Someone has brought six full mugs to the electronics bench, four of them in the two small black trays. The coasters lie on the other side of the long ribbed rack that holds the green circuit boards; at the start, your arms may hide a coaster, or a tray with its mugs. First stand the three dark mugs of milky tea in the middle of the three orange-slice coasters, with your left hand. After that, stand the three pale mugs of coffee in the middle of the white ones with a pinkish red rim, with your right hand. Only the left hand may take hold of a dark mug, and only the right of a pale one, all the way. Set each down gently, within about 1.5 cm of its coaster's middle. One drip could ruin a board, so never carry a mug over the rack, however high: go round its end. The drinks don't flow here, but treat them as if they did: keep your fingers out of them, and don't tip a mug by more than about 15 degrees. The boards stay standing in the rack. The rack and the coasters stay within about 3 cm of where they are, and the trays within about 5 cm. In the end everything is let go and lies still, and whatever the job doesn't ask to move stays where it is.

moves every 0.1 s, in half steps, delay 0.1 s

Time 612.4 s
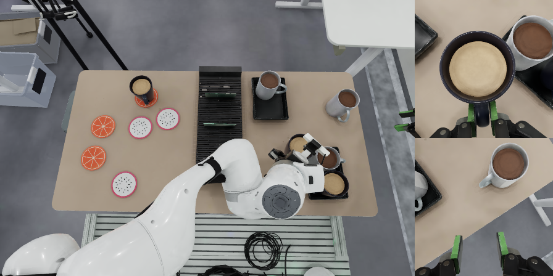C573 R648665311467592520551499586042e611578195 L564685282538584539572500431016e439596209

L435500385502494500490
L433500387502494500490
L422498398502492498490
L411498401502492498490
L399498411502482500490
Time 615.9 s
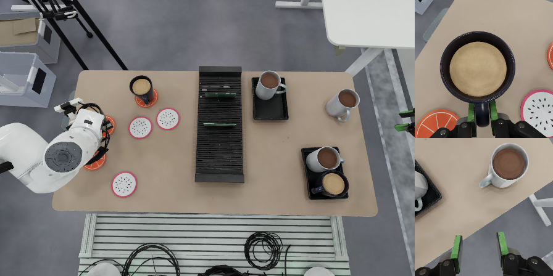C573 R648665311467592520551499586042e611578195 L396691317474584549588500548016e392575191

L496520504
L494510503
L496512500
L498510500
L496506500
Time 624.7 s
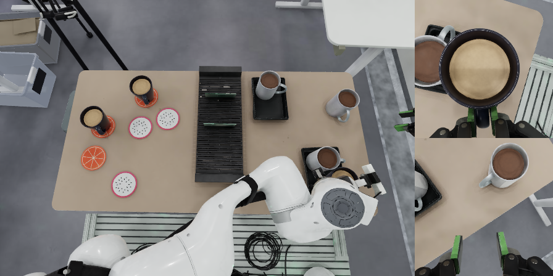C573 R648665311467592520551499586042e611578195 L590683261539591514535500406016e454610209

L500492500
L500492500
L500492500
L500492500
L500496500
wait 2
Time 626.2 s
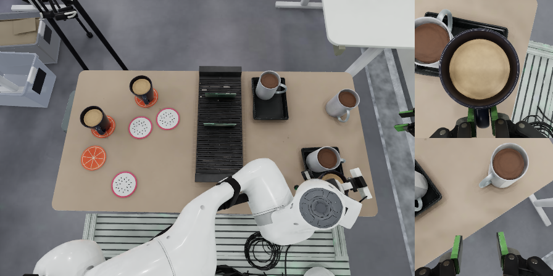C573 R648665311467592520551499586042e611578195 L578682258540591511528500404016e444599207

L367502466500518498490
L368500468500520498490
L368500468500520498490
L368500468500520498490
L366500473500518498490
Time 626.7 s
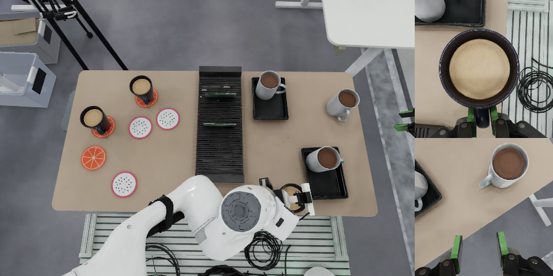C573 R648665311467592520551499586042e611578195 L545682251542591504510500400016e421582196

L365500477500518498490
L365498483500512498490
L367500483500506498490
L367502485
L366502487
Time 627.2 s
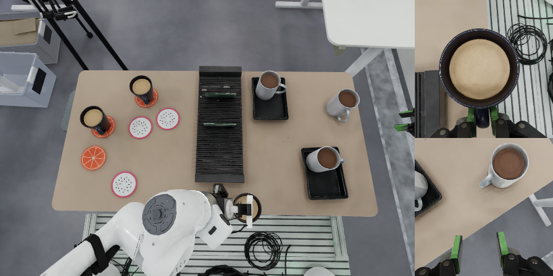C573 R648665311467592520551499586042e611578195 L510683246542591500499500400016e401575176

L367502495
L367502499
L369502513
L370500523498498498490
L369500535498496500490
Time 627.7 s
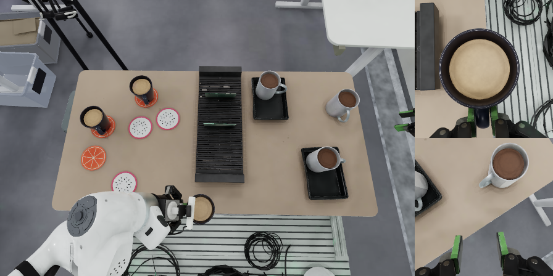C573 R648665311467592520551499586042e611578195 L475684247543590500499500400016e385577158

L372502540498494500490
L377500548500490500490
L379500554500486500490
L382500559498484500490
L385500565498486500490
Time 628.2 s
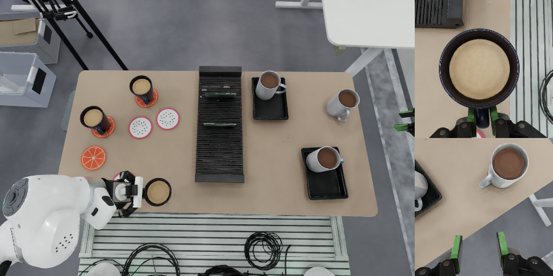C573 R648665311467592520551499586042e611578195 L442685259542590504509501400016e381580151

L387500573498486500490
L390500577498484500490
L385500569498484498490
L382500561500484498490
L377502552498484500490
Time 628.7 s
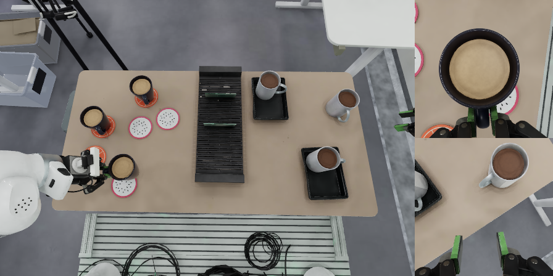C573 R648665311467592520551499586042e611578195 L411685277542590511524500403016e383577160

L376502546498484500490
L380500540498486500490
L381500533500488498490
L408508524498490498490
L430516520498492498490
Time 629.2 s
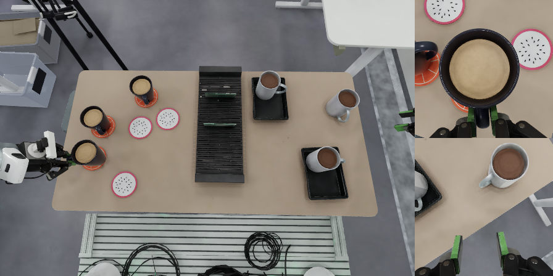C573 R648665311467592520551499586042e611578195 L380686287540590516537500407016e383575171

L467534514
L483544508
L496538502
L500524504
L502512502
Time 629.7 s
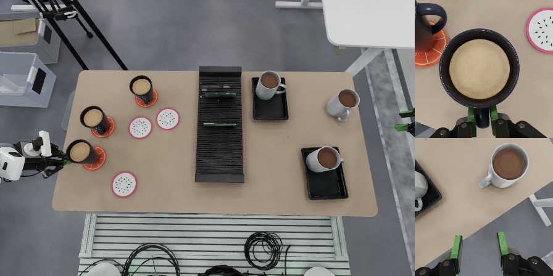C573 R648665311467592520551499586042e611578195 L372695289539591516539500408016e384575181

L500514502
L500510502
L500504502
L500504502
L500504502
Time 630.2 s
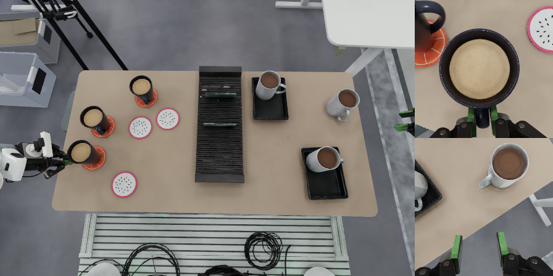C573 R648665311467592520551499586042e611578195 L372696289540590517539500408016e384575182

L500504502
L500504502
L500504502
L500504502
L498502500500498500526
L498500498500498500526
L498500498500498502526
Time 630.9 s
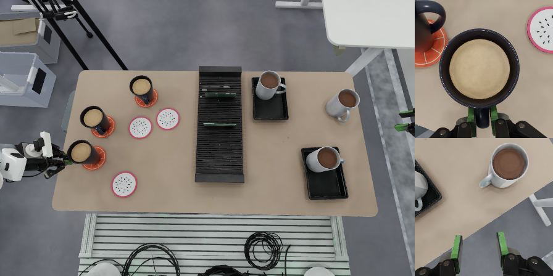C573 R648665311467592520551499586042e611578195 L372696290540590517539500408021e384575182

L500500496498500500517
L500500496498500500508
L500500496
L500502496
L500502496
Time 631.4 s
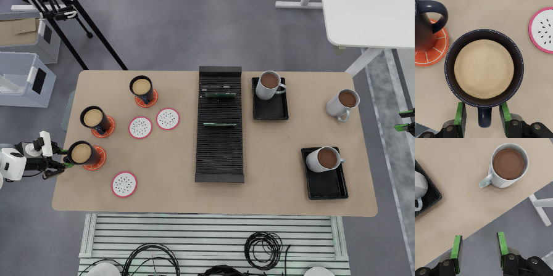C573 R648665311467592520551499586042e611578195 L372696290539590517540500408043e384575182

hold
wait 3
R491504493500494502500 L492486497
R480508484500490502500 L485474494
R456518463502480504500 L468438483
R435522445504472504500 L455416477
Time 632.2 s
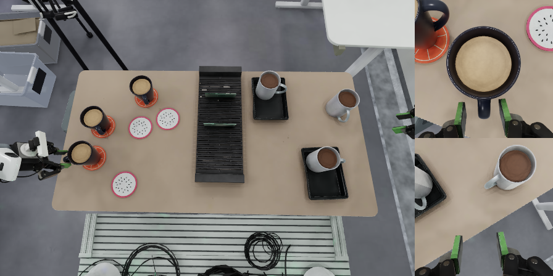C573 R645667309464592518546500589042e611578194 L370692289539590517540500408043e383575179

R419530426503464506500 L451402475
R415534421503458506500 L455406479
R419534426501462506500 L475438489
R430528435503468506500 L485460494
R455516457502478504500 L498488498
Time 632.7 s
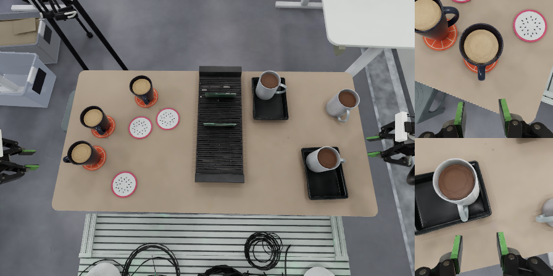C573 R624674291455589506514500599042e611576182 L359671284539590517540499408043e382576167

R471512471500486502500
R489506491
R496502496
hold
hold
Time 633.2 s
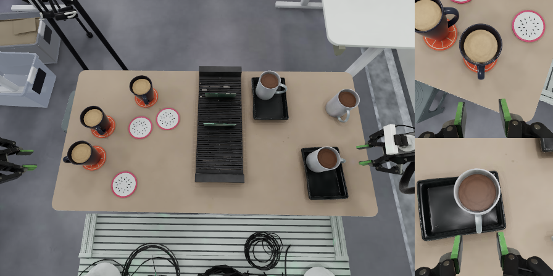C573 R619676286453588503505499600042e611576178 L359670284539590516540499408043e382576167

hold
hold
R496510498
R494520499
R486546500500502500500
R478564502
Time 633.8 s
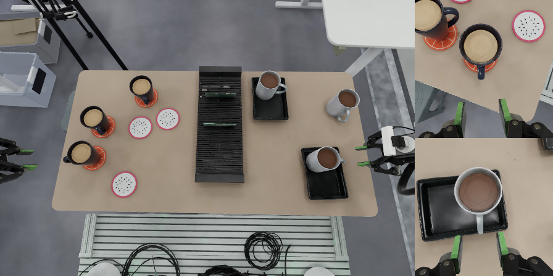C573 R618679286453588502505500600042e611576179 L359670284539590517540499408043e382576167

R472582503502504500500
R472584505
R478564504
R482544504
R489522505
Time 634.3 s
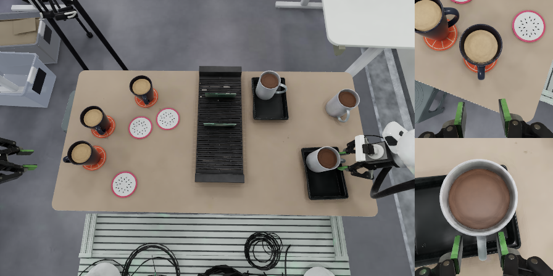C573 R612697286454589503507500600042e610576185 L359670284539590517540499408043e382576167

R492516503
R496510502500502502460
R496504502500502502460
R498502502500500500462
R498502500500500500471
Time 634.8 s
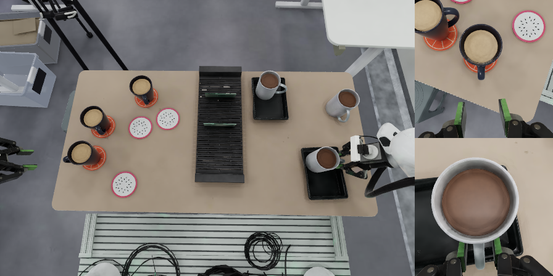C573 R611699286453588504508499600025e609576187 L359670284539590517540499408043e382576167

R498502500500500500480
R498502500500500500489
R498502500500500500490
R498502500500500500490
R498494500500500500490
R498488500
R500466500
R502448500
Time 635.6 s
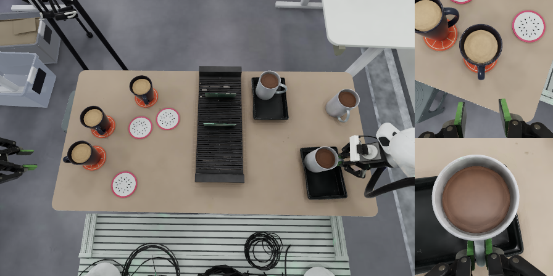C573 R610699286453588504507500600011e609576187 L359670284539590517540499408043e382576167

R502434502
R504438500
R504458500
R502470500
R504484500
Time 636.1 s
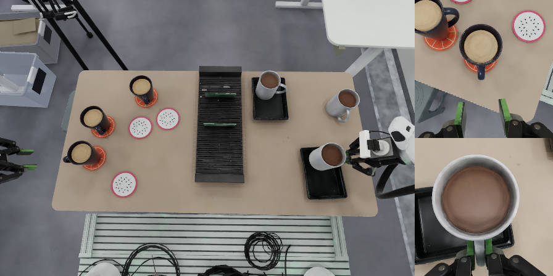C573 R610687286453588504507499600010e610576180 L359670284539590517540499408043e382576167

R504488500
R504490500
R502490500
R502490500
R502490500
R504492500
hold
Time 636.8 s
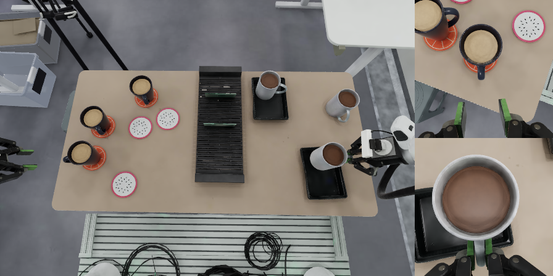C573 R611686286453588504508499600010e610576179 L359670284539590517540499408043e382576167

hold
hold
R490500497
R479500492500498500490
R450500481500496500490
R431500474502496500490
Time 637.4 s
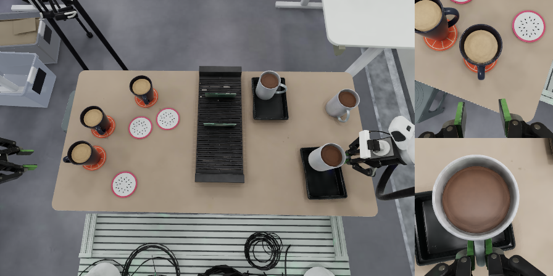C573 R607686285453588503506500600010e610576177 L359670284539590517540499408043e382576167

R403500459502494500490
R392502448502494500490
R388502436500494500490
R392502432502494500490
R397500425502494502490
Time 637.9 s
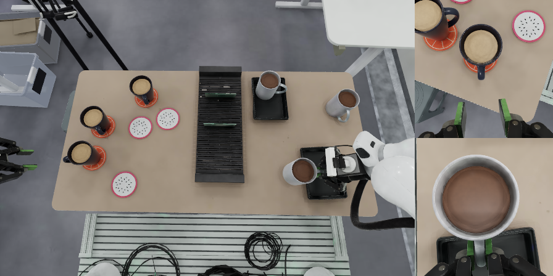C573 R582686272453588500500500600010e611576164 L359670284539590517540499408043e382576167

R399500421502494502490
R395500425500494500490
R388502436500494500490
R378502451
R377504457502498502490
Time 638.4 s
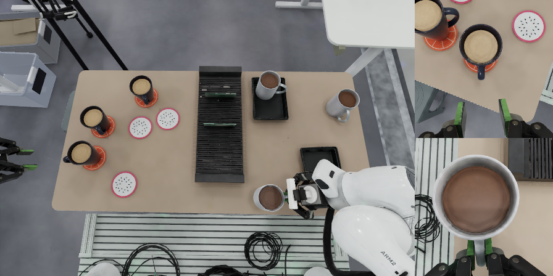C573 R554686253453588496493500600010e614579151 L359670284539590517540499408043e382576167

R374504468
R373504478
R371506494
R367504503
R367504513
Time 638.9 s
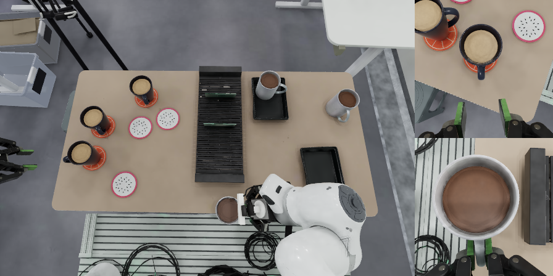C573 R521687246453588496492500600010e609577160 L359670284539590517540499408043e382576167

R369504521
R373504534
R374502544500504502490
R377502556500516500490
R380504564502528500490
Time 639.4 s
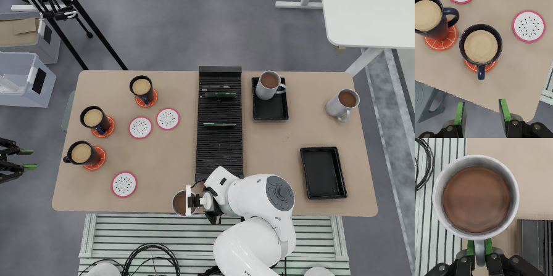C573 R488688252452588497495500600010e591576180 L359670284539590517540499408043e382576167

R387504573502538500490
R392504580502544500490
R406502597502546498490
R411502604504546498490
R420502612504544500490
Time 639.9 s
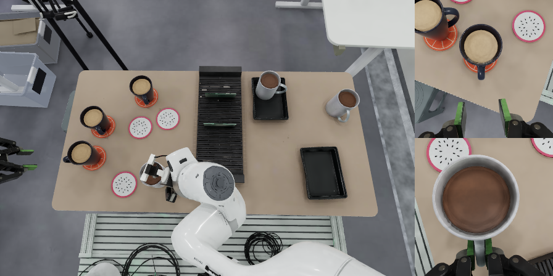C573 R461689272455588514532501595010e572584197 L359670284539590517540499408043e382576167

R422500613504544500490
R428502615502544500490
R432500616502542498490
R440500609502538500490
R445500603502536498490
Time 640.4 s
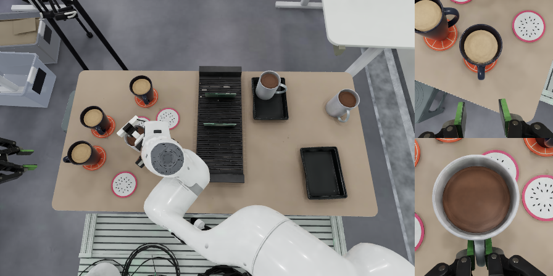C573 R443690300464588531567501575010e553600208 L359670284539590517540499408043e382576167

R457508581504526500490
R465518562504516498490
R482534534502508500490
R490540519502506500490
R495530507
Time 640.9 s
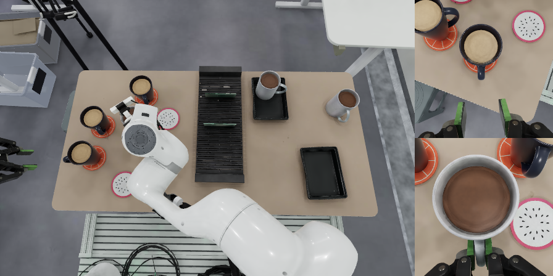C573 R435696316472589537579500561010e542618215 L359670284539590517540499408043e382576167

R494520503
R498510502
R498514502
R498514502
R498512502
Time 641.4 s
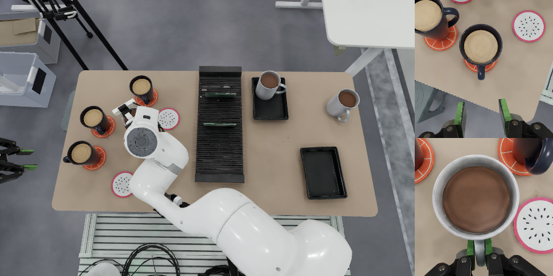C573 R435699316472588538580500560010e541620216 L359670284539590517540499408043e382576167

R498512502
R498512502
R498512502
R500512502
R498512502
R498512502
R500506500502498500532
R502498498502498500532
R502498498502500500531
R502500498500500500522
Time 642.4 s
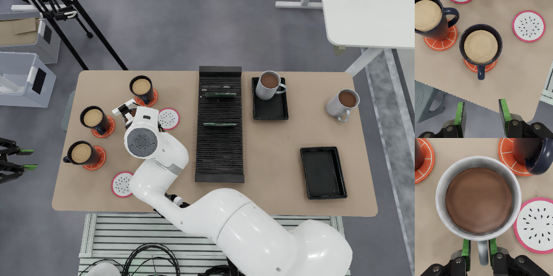C573 R435698316471588538580500560025e541620215 L359670284539590517540499408043e382576167

R502510498500500498513
R502510500502498498505
R500508500
R500508500
R500506500
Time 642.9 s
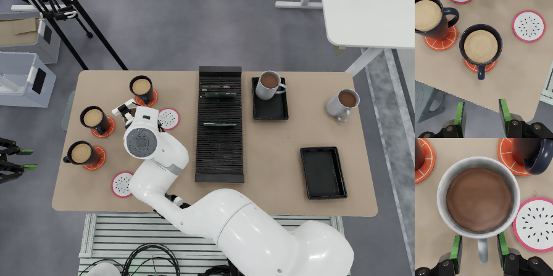C573 R435698316472588538580499560043e541619215 L359670284539590517540499408043e382576167

hold
hold
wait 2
R506488495
R509474489
R521440473
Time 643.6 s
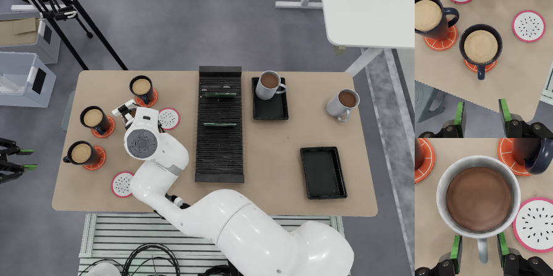C573 R435697315472588539579499561043e542617214 L359670284539590517540499408043e382576167

R530416462
R557410468498498500500
R574422480498494500500
R602458511498482498500
R610478526498474500500
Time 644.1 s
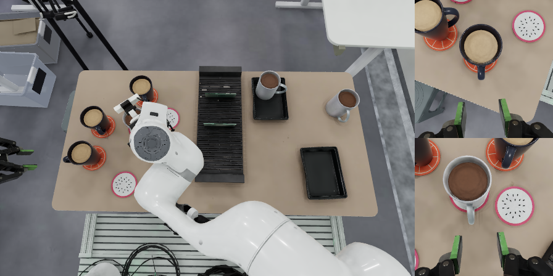C573 R448678310471588537577499564043e553600208 L359670284539590517540499408043e382576167

R619496541498470500500
R619500543498470500500
R615502540496468500500
R618500543496468502500
R619498543496468502500
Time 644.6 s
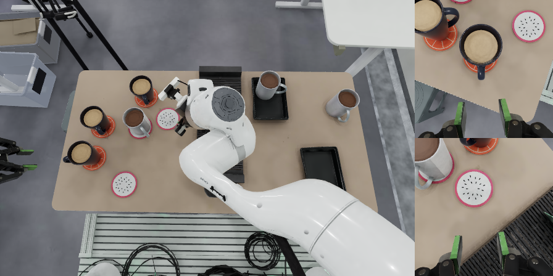C573 R480676321463589527557498582043e571591211 L359670284539590517540499408043e382576167

R615498541498468500500
R613498542498472500500
R614498544498476500500
R618496545498482500500
R616496545498488500500
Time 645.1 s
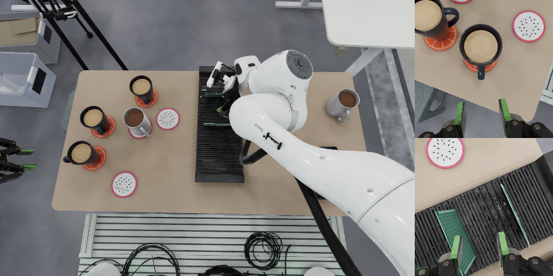C573 R512676334459590517536499593043e583589216 L359670284539590517540499408043e382576167

R614500548498492500500
R614502548498492500500
R616498549500492500500
R616496549500492500500
R614498550498492500500
